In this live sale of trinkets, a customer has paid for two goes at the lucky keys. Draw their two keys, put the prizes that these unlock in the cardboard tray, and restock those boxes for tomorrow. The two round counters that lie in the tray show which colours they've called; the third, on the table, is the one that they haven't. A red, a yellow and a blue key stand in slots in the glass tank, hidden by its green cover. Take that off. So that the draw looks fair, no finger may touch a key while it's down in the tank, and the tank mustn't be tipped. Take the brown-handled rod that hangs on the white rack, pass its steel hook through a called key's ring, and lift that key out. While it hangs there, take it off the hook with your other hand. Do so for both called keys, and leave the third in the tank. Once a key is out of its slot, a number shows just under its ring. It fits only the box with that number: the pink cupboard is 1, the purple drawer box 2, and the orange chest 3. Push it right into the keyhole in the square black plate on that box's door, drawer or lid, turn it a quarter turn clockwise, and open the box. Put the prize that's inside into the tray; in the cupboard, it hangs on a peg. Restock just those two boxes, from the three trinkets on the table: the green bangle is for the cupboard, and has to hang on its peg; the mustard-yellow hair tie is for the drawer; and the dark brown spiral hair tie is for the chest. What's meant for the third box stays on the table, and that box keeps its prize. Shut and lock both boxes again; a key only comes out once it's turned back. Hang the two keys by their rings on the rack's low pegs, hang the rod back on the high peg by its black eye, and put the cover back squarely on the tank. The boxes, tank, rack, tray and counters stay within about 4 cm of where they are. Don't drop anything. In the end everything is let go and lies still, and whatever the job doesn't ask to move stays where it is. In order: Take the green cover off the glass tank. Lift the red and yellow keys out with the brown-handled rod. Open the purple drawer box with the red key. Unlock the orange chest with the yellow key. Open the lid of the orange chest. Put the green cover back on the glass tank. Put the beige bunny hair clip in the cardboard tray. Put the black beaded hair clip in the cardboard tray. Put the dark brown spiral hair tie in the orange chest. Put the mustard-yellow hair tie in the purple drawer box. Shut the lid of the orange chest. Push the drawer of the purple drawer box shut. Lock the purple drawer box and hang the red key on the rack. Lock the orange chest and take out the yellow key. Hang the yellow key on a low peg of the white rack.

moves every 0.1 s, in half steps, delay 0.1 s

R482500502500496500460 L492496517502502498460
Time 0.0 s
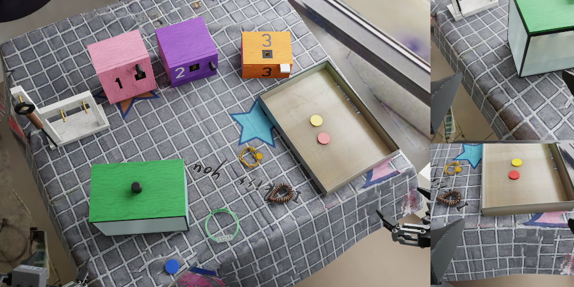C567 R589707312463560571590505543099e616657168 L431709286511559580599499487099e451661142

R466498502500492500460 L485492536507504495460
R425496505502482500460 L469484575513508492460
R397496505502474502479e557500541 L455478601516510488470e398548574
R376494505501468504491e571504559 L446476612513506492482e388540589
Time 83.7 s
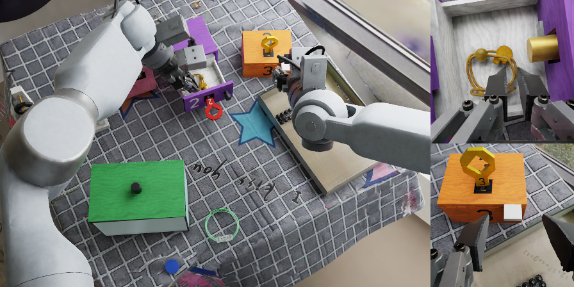C567 R546722397499564577600501501055e624644300 L491733387540591509524500403014e445627300

L490424501502502502500
L485388506504504502500
L497404496514526516540
L508438483523544529540
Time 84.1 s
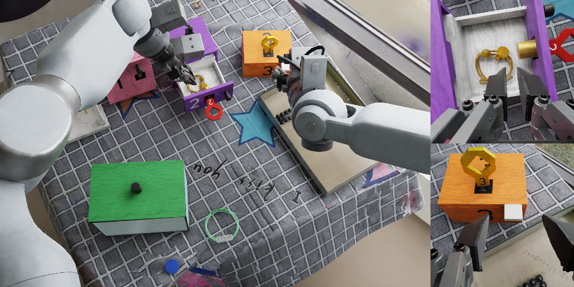C567 R546722397498564577600501501055e624644300 L488717386535593510516505401026e441615298

L524464467526558535535e493428489
L524470467530564538516e496434487
L533480464530564536506
L529490463529562540500
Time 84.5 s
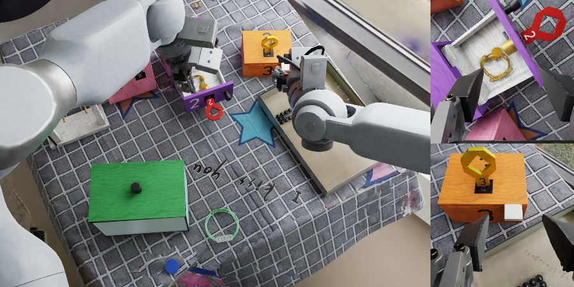C567 R546722397498564577600501501055e624644300 L492712380514597520469523408060e441601297

L530508455529564542500
L532516456529564540500e513474496
L530530453527564540500e510494501
L540536451528562536500
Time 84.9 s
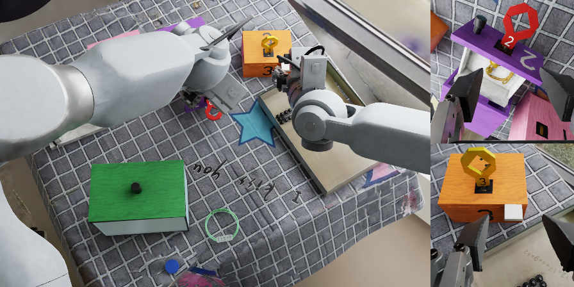C567 R546722397498564577600501501055e624644300 L495715374498593536429524434060e445593296

L533532458521550529500
L520520468515536522500e507514507
L506500497511518511500e490516503
L509500495
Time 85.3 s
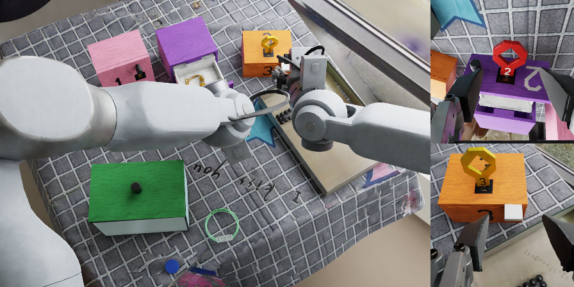C567 R546722397498564577600501501055e624644300 L500722367494586550408515464060e450593297

L505488509
L505488511
L505488511
L501490510
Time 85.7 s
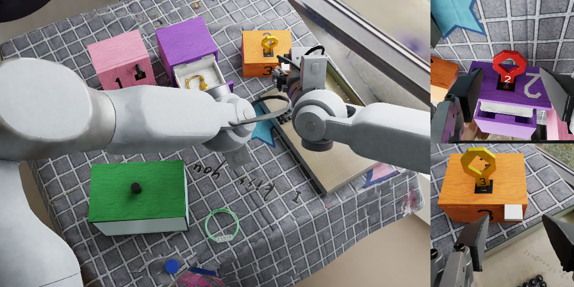C567 R546722397498564577600501501055e624644300 L501722366495586550408515465060e449594297

L499492508
L501496504
hold
hold
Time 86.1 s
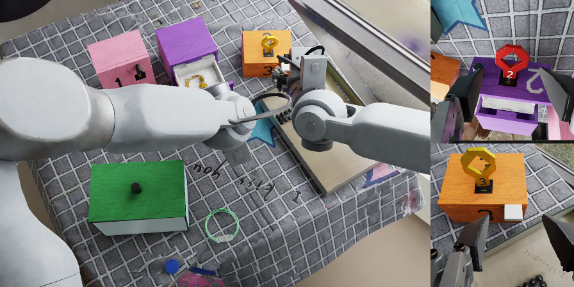C567 R546722397498564577600501501055e624644300 L501721367495586551408515464060e450595298

hold
L500510504503502506500
L499518510507502511500
L497534510508504515500e510548515
L492538513510504517500e506560515
L497538508506502513500
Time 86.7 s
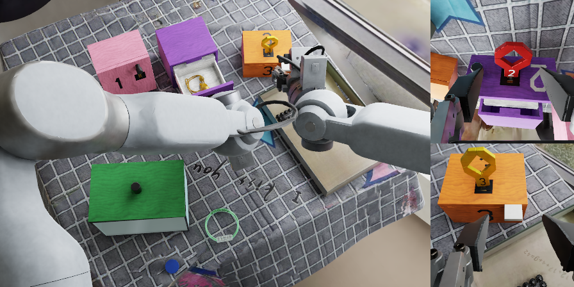C567 R546722397498564577600501501055e624644300 L500724370488582556406509468060e453599299

L501528510507504511500
L497516506503502506500e501528504
L496508498e488522501
L500504498498498500470
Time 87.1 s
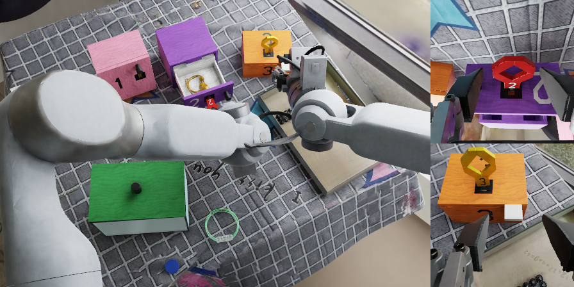C567 R546722397498564577600501501055e624644300 L500729371484579559405504469060e455606301

L500504498500500500470
L500504498500500500480
L502504496498500500492
L500504496498500500492
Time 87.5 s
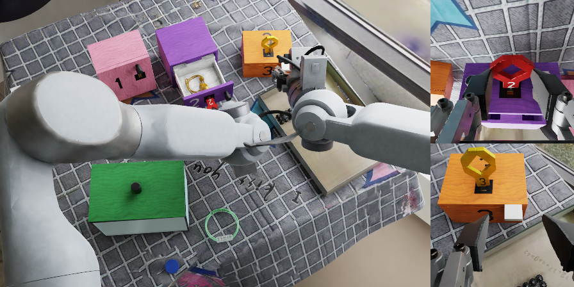C567 R546722397498564577600501501055e624644300 L500729372484579559405504469040e454606301

L500504496500500500492
L497502512498498500490
L491502527496498500490
L484500548494494497490e472536499
